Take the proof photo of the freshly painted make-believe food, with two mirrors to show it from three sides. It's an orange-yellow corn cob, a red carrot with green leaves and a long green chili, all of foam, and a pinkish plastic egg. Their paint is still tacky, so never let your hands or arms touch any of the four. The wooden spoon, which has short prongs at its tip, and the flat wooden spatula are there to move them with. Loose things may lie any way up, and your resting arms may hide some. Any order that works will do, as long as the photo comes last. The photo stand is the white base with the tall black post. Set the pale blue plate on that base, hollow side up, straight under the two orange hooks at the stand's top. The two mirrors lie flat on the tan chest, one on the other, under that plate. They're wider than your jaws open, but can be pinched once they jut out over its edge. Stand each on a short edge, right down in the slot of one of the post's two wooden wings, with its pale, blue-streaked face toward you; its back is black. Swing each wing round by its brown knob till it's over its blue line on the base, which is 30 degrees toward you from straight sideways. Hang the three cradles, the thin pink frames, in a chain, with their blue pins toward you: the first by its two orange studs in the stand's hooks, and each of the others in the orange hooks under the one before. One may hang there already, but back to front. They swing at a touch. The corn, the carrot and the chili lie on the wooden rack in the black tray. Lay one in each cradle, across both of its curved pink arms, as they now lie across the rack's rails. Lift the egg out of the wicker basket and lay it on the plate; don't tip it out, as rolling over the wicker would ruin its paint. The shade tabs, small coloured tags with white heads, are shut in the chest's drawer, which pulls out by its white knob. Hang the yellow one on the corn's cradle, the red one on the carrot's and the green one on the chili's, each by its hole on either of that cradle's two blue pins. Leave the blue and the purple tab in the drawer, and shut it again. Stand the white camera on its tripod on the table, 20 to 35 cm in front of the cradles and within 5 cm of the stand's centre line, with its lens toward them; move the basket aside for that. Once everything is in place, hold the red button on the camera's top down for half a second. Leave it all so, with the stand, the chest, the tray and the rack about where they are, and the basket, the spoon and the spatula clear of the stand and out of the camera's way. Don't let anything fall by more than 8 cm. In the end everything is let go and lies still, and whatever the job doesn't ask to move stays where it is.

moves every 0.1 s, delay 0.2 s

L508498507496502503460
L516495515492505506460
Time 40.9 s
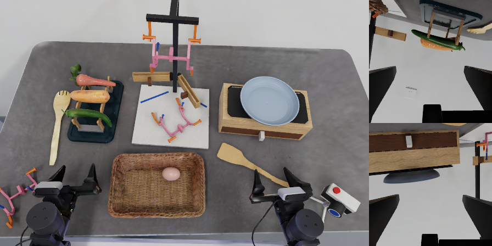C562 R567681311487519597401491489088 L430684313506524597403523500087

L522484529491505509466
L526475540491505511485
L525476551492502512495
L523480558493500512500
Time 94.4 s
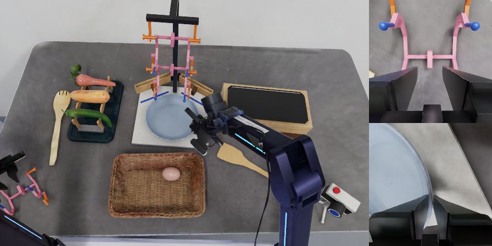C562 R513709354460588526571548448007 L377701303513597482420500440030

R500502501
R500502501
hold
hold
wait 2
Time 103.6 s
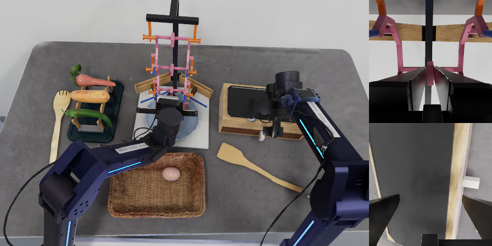C562 R575688361503592540492540409086 L495678373506523597400502506008

L501503501
L501504500
L500504500
L500503500
L500502500
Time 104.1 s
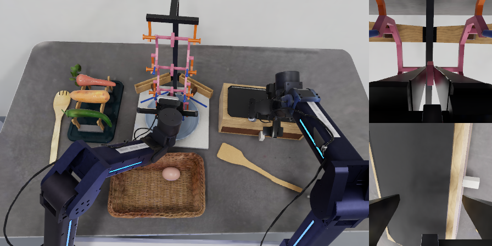C562 R575688361503592540492540409086 L495679373507523597400502507008

hold
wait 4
L500500500500500500519
L500500500500500500519
L500501500500500500515
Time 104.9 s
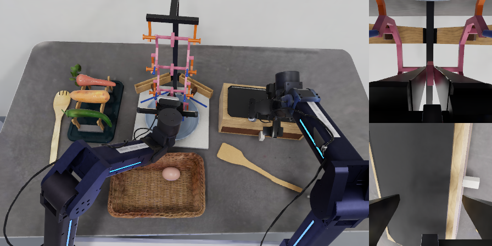C562 R575688361503592540492540409086 L495679373507524597400501507011

hold
hold
hold
hold
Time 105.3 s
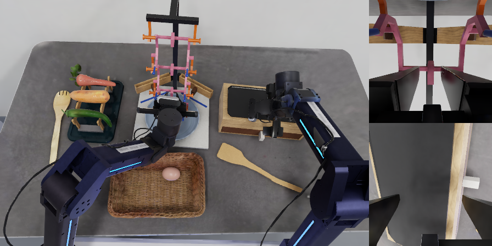C562 R575688361503592540492540409086 L495679373507523597400501507025

R500510499 L499498491
R500519499 L499496482
R500524496 L499491474
R499523494 L499489472
R499520490 L494487465501502498514
R499523484 L491484458501505498514
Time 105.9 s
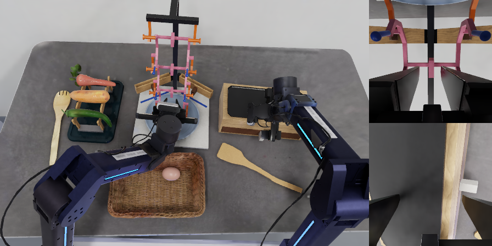C562 R575692361503591542492542409086 L495678366508524597400500508026

R498522474495500500500 L479476462502521495508
R497520465493500500500 L469472468504537494500
R497520458490500500500 L462466471508543495500
R497520458490500500500 L463462466512543496500
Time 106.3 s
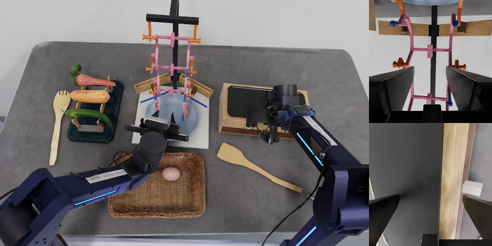C562 R575693360504587549492549413087 L488673352525524594403503525039

R498519459490500501500 L467460461514540497500
R498519459490500501500 L467460459514537497500
R498519467490500501500 L475465457509533497500
R498519476490500501500 L482471456505530497500
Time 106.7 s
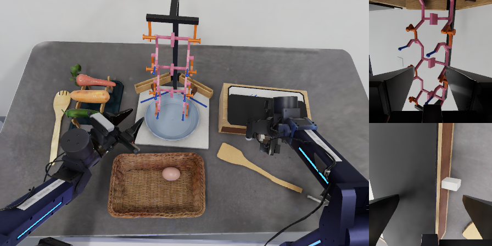C562 R574693350504587550492550414088 L468656340571506570430501571039

R499519480490500501500 L490479463501524497500
R499519480490500500500 L494483471500518497500
R499519480489499500500 L498490484499510498500
R499519480489500500500 L500494493500504499500
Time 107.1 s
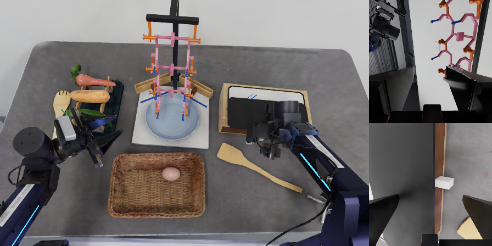C562 R574693349504587550492550414088 L462648327589500546454499589039

R499519480489499501500 L500497498
R499519480490499501500 L500497499
R498519480490499501500 L500498499
R498519481490499501500 L500498499
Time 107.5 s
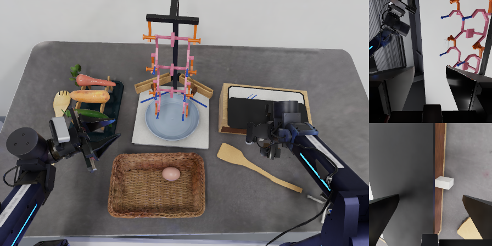C562 R574693349504587550492550414088 L462647325590500543457499590039

R499519481489499501500
R498519480489499501500
R498519480490499501500
R498519481490499501500
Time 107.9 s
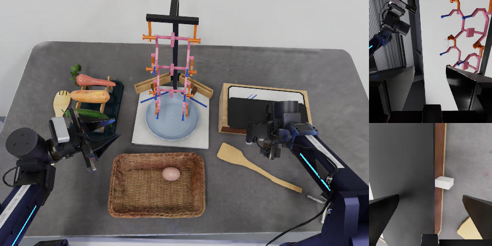C562 R574693349504587550492550414088 L462646325590499543457499590039

R498509481489499501500
R498499480489499501500
R498494483496499500500
R499489490505499500500
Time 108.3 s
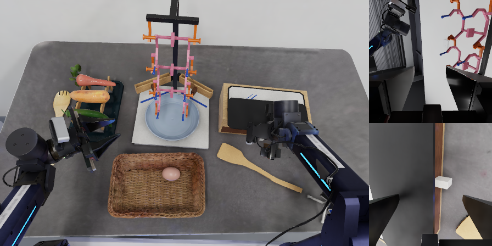C562 R574693347504589545492545411087 L462646325590499543457500590039

R500490499520499499500
R501493505530500498500
R501492509536500497500
R500488512540500496500
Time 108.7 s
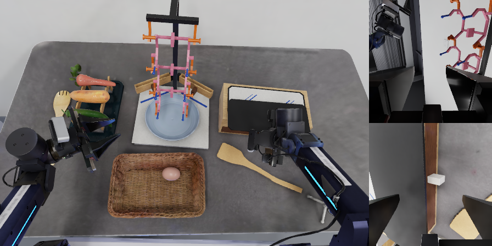C562 R574691342505580560493560420087 L462646325590499543457500590039

R501485512541500496500
R502483512541500497500
R502481514536500497460
R502481515530500498460
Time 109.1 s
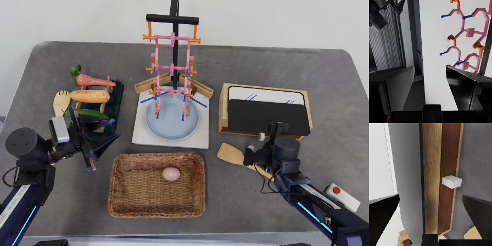C562 R573691345507545589497589455087 L462646325590499543457500590039

R502483516525500498465
R503487515521501498485
R503489508514501499495
R502491502507501499500
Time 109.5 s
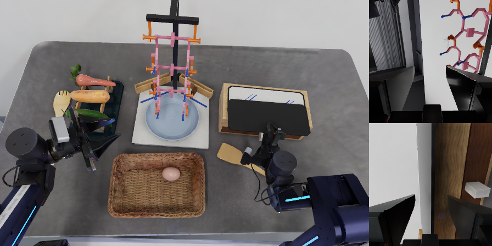C562 R574689351507517598499599483039 L462646325590499543457500590039

R502495499
R502500499
R502500499500501500461
R502500499500501500461
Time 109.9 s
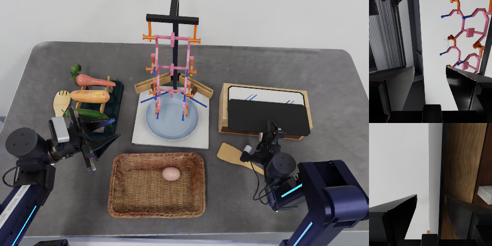C562 R574687352507511599499599489039 L462646325590499543457500590039

R502500499500501500477
R502499499
hold
hold
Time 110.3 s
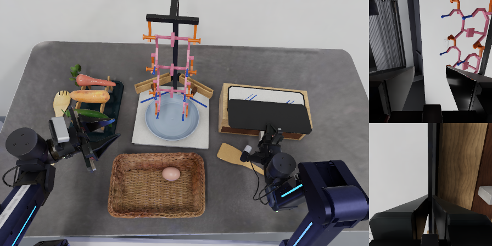C562 R574686352507511599499599489004 L462646325590499543457500590039

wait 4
R500491499 L513498496500507500500
R500480498 L525497491500515500500
R498470493 L538494491500527500500
R496464487 L544490494500535500500
R494462479 L538492497501527500500
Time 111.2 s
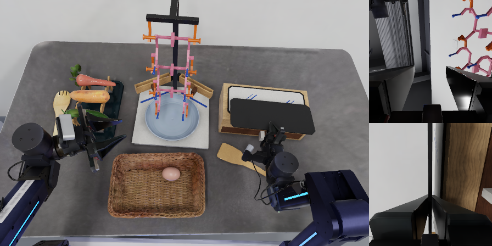C562 R575682350510512599500599488004 L468645324595499530470500595039

R493460474 L530495497501515500500
R477467473498490507497 L516498498500506500500
R462476475495483514497 L506500500
R447484480493475523497 L501501501
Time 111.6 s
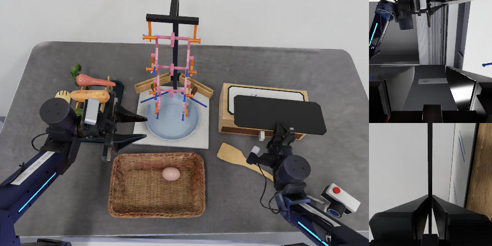C562 R574667342509510599499599490004 L482643323600499501499500600039

R441484484493472529497
R442482487492472533497
R444479488492473534497
R446475488491474533497
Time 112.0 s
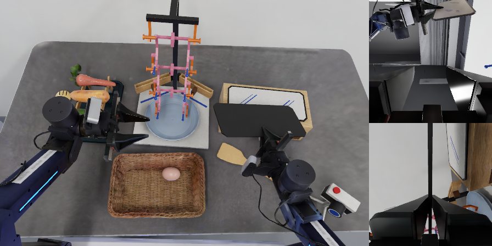C562 R557663334479518596476594477004 L482642323600499500500501600039

R448474487489473532497
R451473486487473530497
R453473485486472529497
R455472484484471527497
